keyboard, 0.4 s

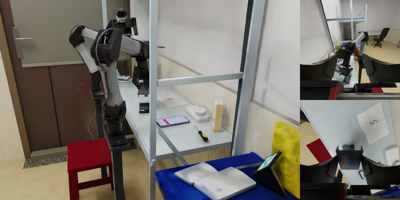R -25 403 1237, 11 81 57, 99 -5 -12, 74. L -123 111 1347, 24 -39 -89, -96 5 -28, 86. Camera 530, 0 36 93, 100 0 0

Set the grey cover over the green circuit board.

R> a3 f26 s18 k12 q5 j3 x41
